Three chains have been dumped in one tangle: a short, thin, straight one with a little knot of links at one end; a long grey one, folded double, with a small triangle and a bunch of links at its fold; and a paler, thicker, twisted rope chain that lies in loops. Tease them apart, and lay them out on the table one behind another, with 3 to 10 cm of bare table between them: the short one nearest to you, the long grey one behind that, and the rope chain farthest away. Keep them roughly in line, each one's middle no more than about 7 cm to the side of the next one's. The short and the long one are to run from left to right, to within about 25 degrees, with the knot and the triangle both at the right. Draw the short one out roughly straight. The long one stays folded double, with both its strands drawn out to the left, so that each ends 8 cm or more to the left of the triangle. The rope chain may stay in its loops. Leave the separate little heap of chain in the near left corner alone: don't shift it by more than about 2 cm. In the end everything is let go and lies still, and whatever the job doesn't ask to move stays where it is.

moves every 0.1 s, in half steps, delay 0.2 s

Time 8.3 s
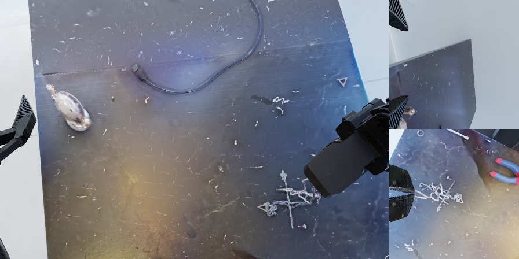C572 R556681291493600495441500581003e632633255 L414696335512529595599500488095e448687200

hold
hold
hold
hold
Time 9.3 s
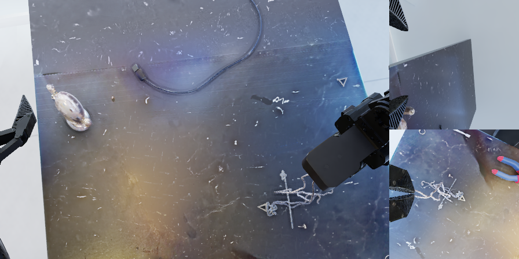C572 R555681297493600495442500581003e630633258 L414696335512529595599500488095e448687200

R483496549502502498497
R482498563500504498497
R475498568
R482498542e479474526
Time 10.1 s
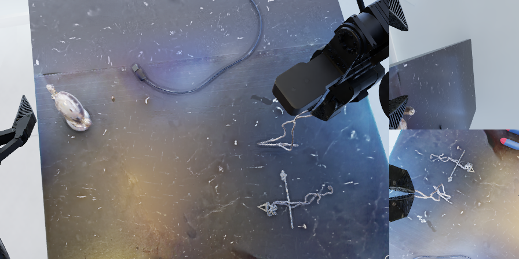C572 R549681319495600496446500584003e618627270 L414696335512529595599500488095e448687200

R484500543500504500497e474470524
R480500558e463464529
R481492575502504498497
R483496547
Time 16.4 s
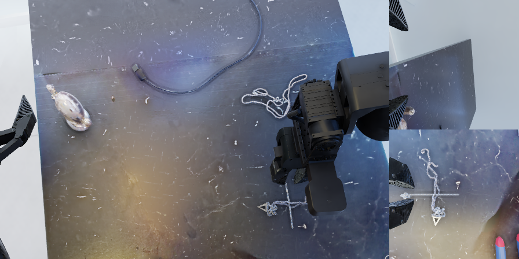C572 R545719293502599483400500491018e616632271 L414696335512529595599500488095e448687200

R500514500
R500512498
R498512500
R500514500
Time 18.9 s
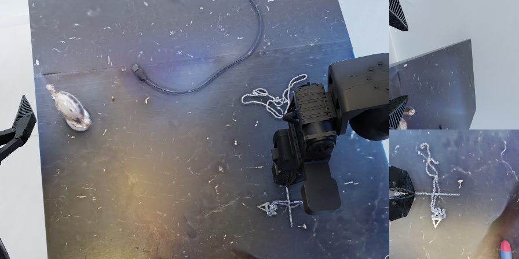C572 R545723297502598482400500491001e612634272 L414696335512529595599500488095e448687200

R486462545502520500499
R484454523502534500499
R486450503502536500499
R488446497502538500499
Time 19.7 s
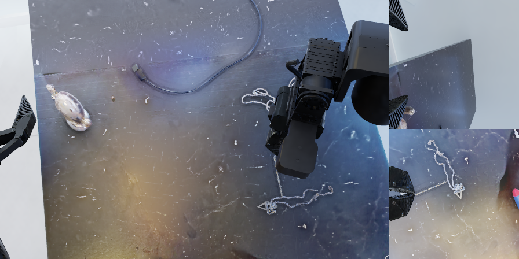C572 R539706304494598483406500534000e615629272 L414696335512529595599500488095e448687200

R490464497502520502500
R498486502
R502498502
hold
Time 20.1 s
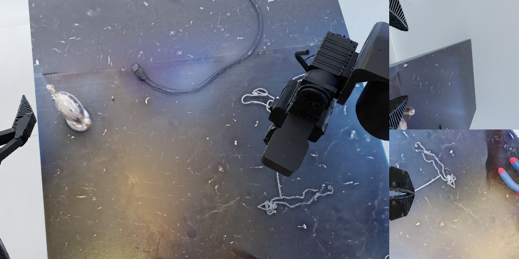C572 R537699303492598485412500548000e618627271 L414696335512529595599500488095e448687200

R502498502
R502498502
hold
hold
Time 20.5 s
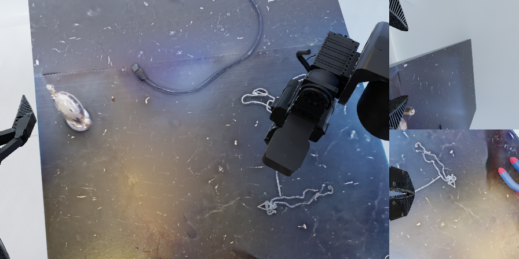C572 R537699303492598485412500548000e618626271 L414696335512529595599500488095e448687200

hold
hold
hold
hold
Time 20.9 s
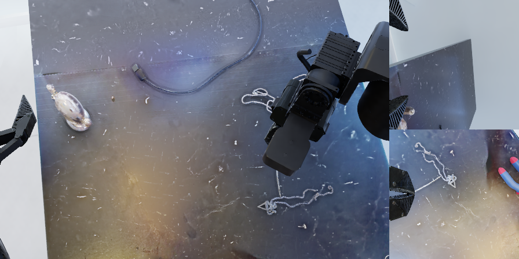C572 R537699303491598485412500548000e618626271 L414696335512529595599500488095e448687200

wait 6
R503508506504486496514
R507514511511472495511
R509522513513470495519
R509522513510470497513
R509534511511470495514
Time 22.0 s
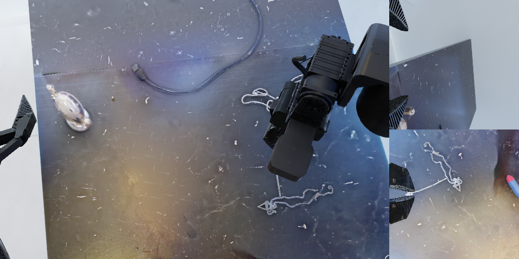C572 R539702305496600491405499531014e617627271 L414696335512529595599500488095e448687200

R509544513511470495509
R506546505506478497496
R504542500502490498493
R502536496500492498494
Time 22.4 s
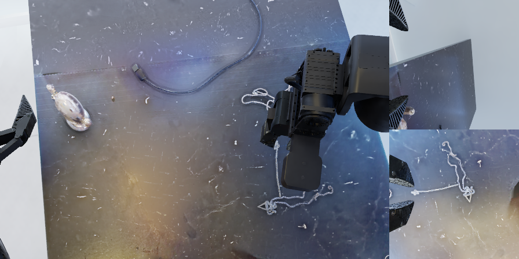C572 R540708308499600498401499515023e616627272 L414696335512529595599500488095e448687200

R504532496500494498500
R502526498
R502522498500496498500
R500520498
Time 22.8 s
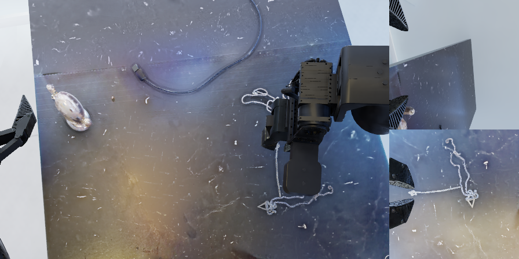C572 R541713308499600499401499511017e615629272 L414696335512529595599500488095e448687200

R500520496500496498500
R502520496
R502518496500496500500
R500512496
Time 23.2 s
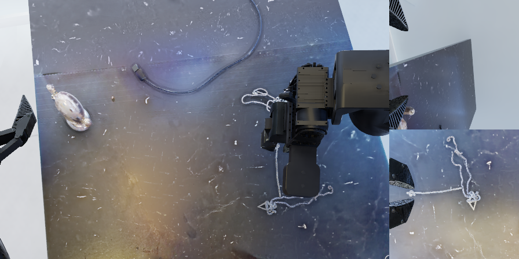C572 R541717308500600500400500508017e614630272 L414696335512529595599500488095e448687200

R502508496
R502506498
R502506498
R502506496
R500506496
R500504498
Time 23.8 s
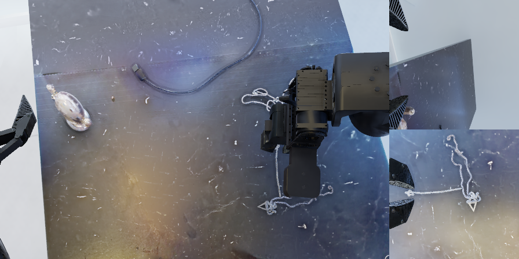C572 R541717308500600500400500508017e614630272 L414696335512529595599500488095e448687200

hold
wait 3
R500506498
R500512498
R500512498
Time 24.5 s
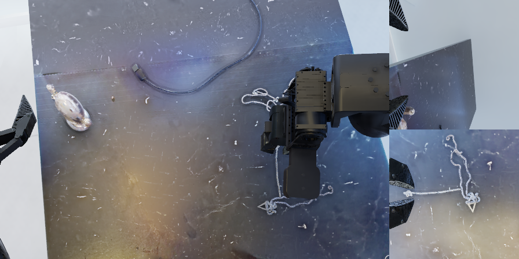C572 R541718308500600500400500507017e614631272 L414696335512529595599500488095e448687200

R500510498
R500512500
R502512500
R502512498
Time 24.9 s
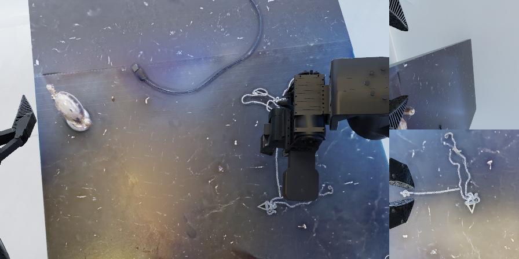C572 R541721308500600500400500507017e614632272 L414696335512529595599500488095e448687200

R500512498
R500510498
R500508500
R500506500
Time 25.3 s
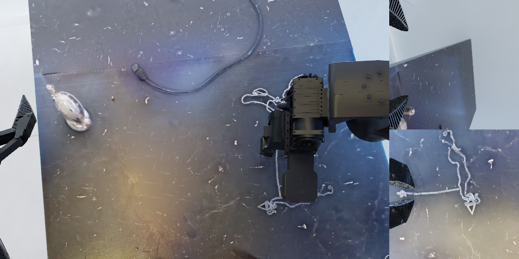C572 R541723307500600500400500507017e614633272 L414696335512529595599500488095e448687200

R500506500
R500506500
R500506500
R500500500
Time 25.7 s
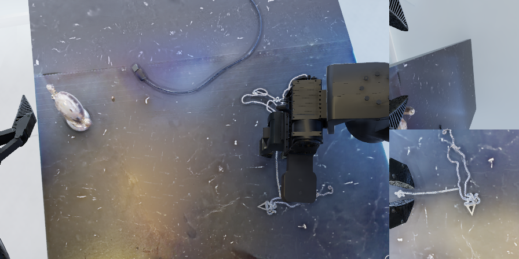C572 R541724307500600500400500507017e613633272 L414696335512529595599500488095e448687200

hold
R500498500
R500496500
hold
R500498500500500500482
R500498500500500500482
R500498500500500500489
hold
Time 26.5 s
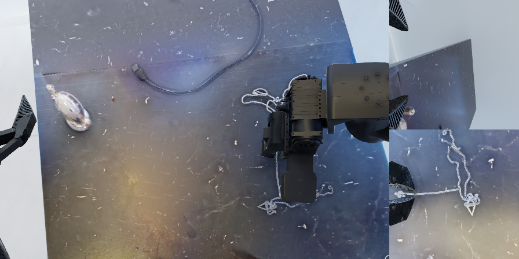C572 R541724307500600500400500507000e614633272 L414696335512529595599500488095e448687200

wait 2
R508498499500516500500
R516496498500534500500
R522496496500538500500
R523496494500538500500
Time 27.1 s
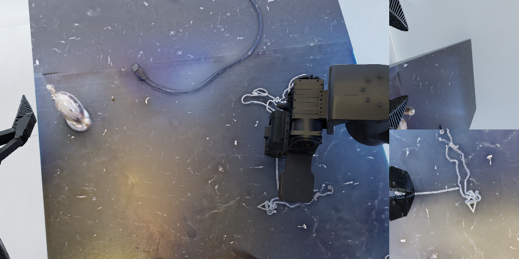C572 R542723307500600500402500520000e615633271 L414696335512529595599500488095e448687200

R523498494500538500500
R523498494500538500500
R523498492498538500500
R521498490498538502500
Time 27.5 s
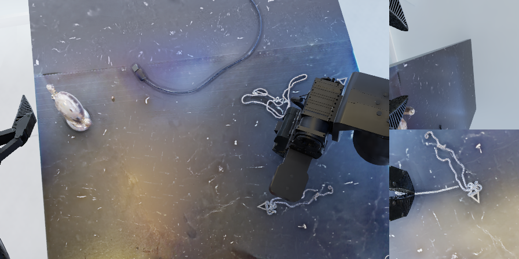C572 R547723307500600501412500547001e620634267 L414696335512529595599500488095e448687200

R519498488500540500500
R519498486500540500500
R518498482500536500500
R518500482500538500500e510520481
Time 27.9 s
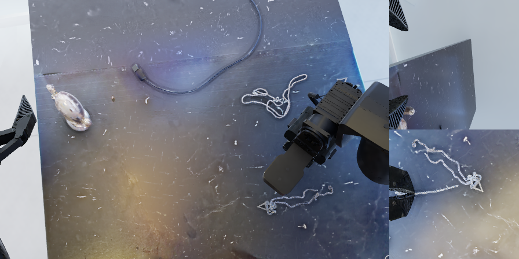C572 R551722305500600500429500571001e622636264 L414696335512529595599500488095e448687200

R516500479500538502500e508522483
R517502473498538502500
R518502476498538500500
R514502477500538500500
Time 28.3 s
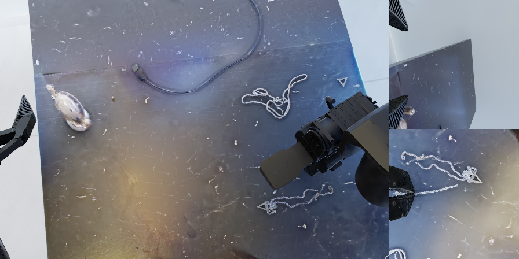C572 R555722301500600500453500588001e624639261 L414696335512529595599500488095e448687200

R514502479500538500500
R512500481500536502500
R519500486500522502500
R525502486500510502500
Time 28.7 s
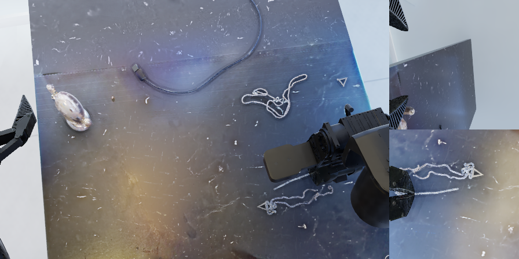C572 R559722297500600500480500598001e625641259 L414696335512529595599500488095e448687200

R529502491500506500500
R526502497
R522500502500498500500
R522500504
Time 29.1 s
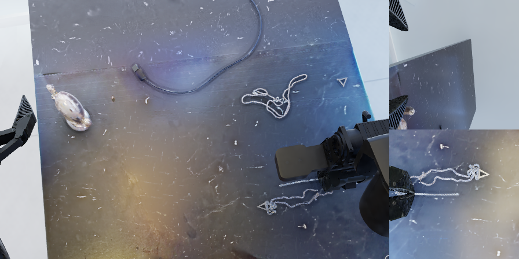C572 R563723295499600500484500599001e628641256 L414696335512529595599500488095e448687200

R520500504
R518500504500498498500
R518500504
R520500506
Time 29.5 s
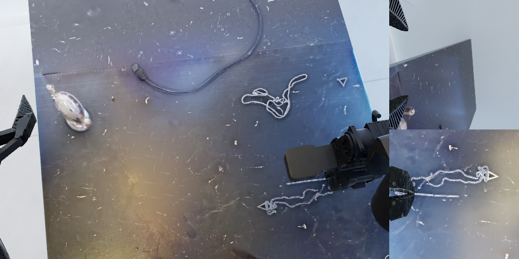C572 R566723295500600500482500598001e630639254 L414696335512529595599500488095e448687200

R514500505
R508500505
R504500502
R504500502
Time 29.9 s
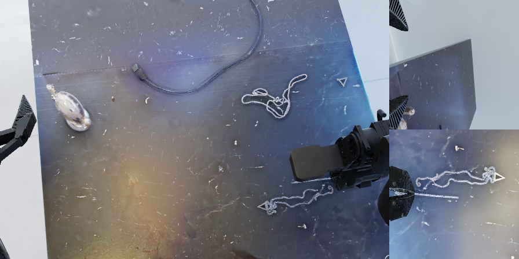C572 R568723296500600500482500598001e631638253 L414696335512529595599500488095e448687200

R504500502
R502500502
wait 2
R502500502500498500516
R502500502500498500516
R502500500500500500512
R500500500500500500505
hold
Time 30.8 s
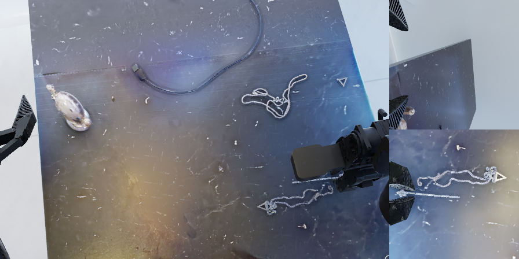C572 R569723296500600500481500598013e632638253 L414696335512529595599500488095e448687200

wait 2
R496476498500484502500
R494454497502466502500
R494460501504462500505
R494480501502464498505
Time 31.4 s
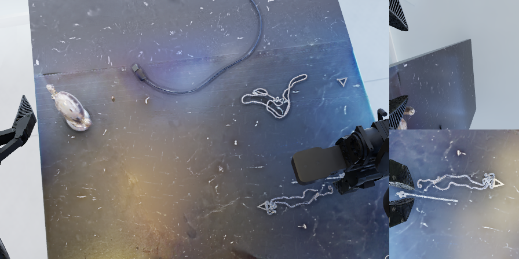C572 R568719295499600499469500595014e633636252 L414696335512529595599500488095e448687200

R490492497500462498500
R492494499502462500500
R492496497500464500500
R494498499500464498500
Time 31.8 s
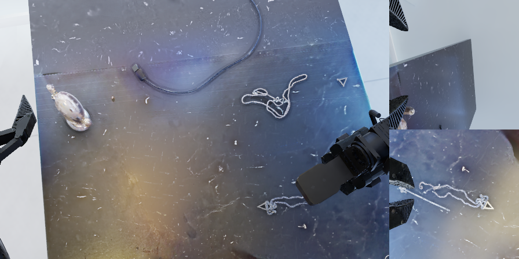C572 R565716294499600500443499582019e635632251 L414696335512529595599500488095e448687200

R490498499502462498500
R488498497502462500500
R488498497500464500500
R490498499500464500500
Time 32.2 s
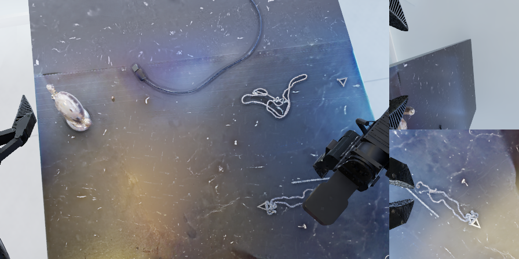C572 R562716292499600500420499560019e635630251 L414696335512529595599500488095e448687200

R486498499502462500500
R484498498502462500500
R482500498500462500500
R484500498502462500500
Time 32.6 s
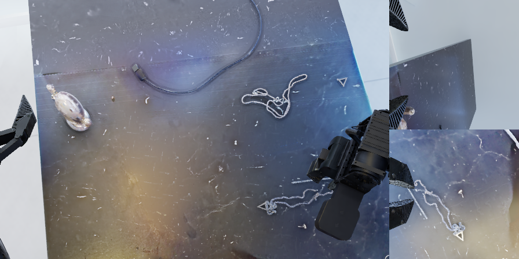C572 R560716291499600500406499535019e634630253 L414696335512529595599500488095e448687200

R484498498502462500500
R484498498500464500500e485514515
R482498500500462500500e482516516
R482502496500462500500
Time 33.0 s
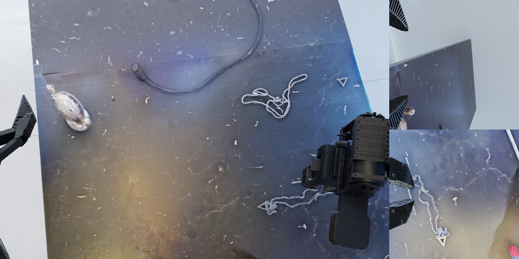C572 R558715290500600500401500510019e632630255 L414696335512529595599500488095e448687200

R484502496502462500500
R484500498502462500500
R482500498500462500505
R480500500500462500505
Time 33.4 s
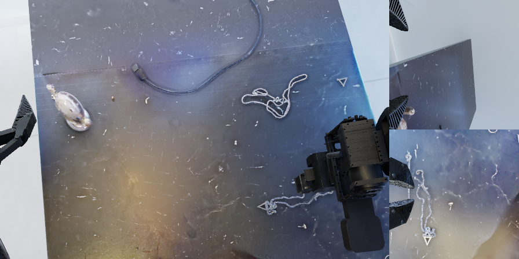C572 R555716289500600500402500478019e628632260 L414696335512529595599500488095e448687200

R480500500502462500500
R480500498502462500500
R482500496500462500500
R482500498500462500500
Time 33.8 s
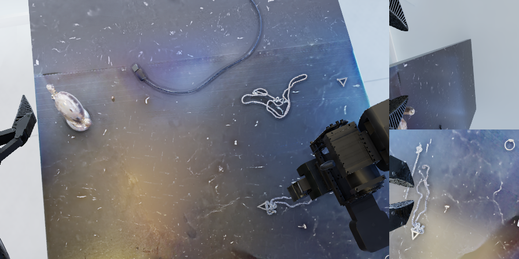C572 R552716288500600500411500455023e624633264 L414696335512529595599500488095e448687200

R482500500502462500500
R482502498502462502500
R482502496500460502500
R484500498500462500500
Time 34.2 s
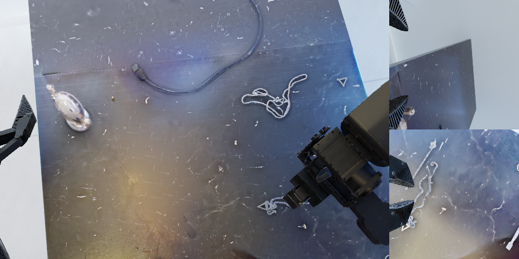C572 R549717286500600500430500428023e618634268 L414696335512529595599500488095e448687200

R482500500502462500500
R480500500502462500500
R480500498500462500500
R480500498500460502500
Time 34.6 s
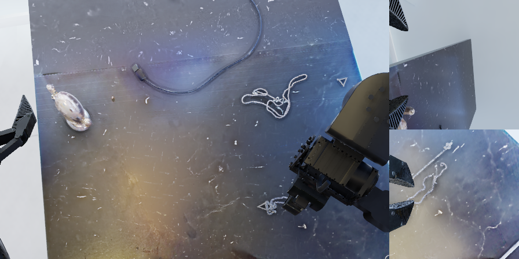C572 R547718286500600500450500413023e613635272 L414696335512529595599500488095e448687200

R480502496500460502500
R481502492500462502500e484454525
R490494501504476500500
R495492506504492498500
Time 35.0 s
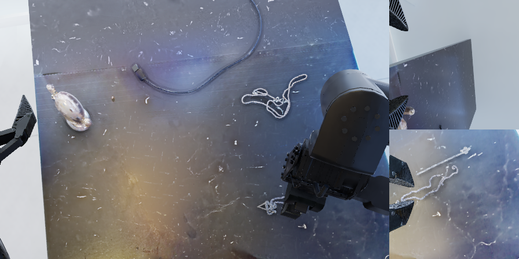C572 R544719284499600499476499403023e608634275 L414696335512529595599500488095e448687200

R498498502
R496498502
hold
hold
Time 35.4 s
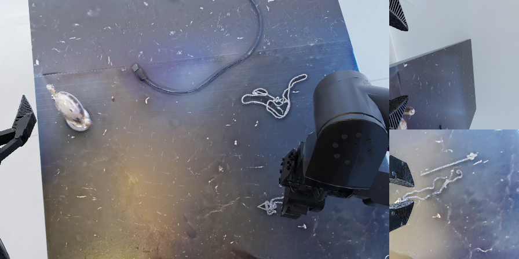C572 R544718285500600500480500402023e607631276 L414696335512529595599500488095e448687200

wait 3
R498506500
R498512500
R498512498
R498512496e504478504
R498514498e503470506
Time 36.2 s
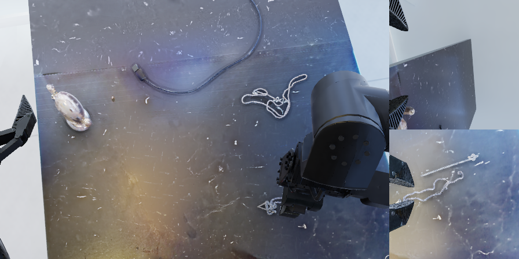C572 R544719285500600501480501402023e606630277 L414696335512529595599500488095e448687200

R506506505
R504506502500502500500
R500512498
R502512498e499474506
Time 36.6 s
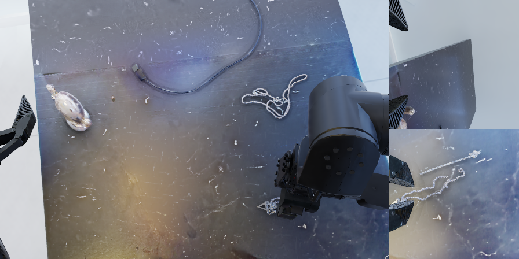C572 R543722285500600501479500402023e606627278 L414696335512529595599500488095e448687200

R502510496e499466508
R507500507
R502502502
R500506498
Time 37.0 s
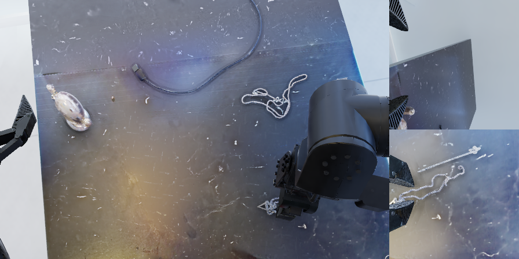C572 R543724285500600500478500402023e606624278 L414696335512529595599500488095e448687200

R498506496e495478506
R500508496e495474508
R500500500
hold
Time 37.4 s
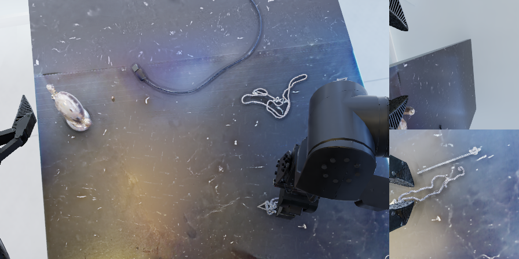C572 R543724285499600500478500402024e605622279 L414696335512529595599500488095e448687200

hold
hold
hold
R500500500500500500476
R500500500500500500476
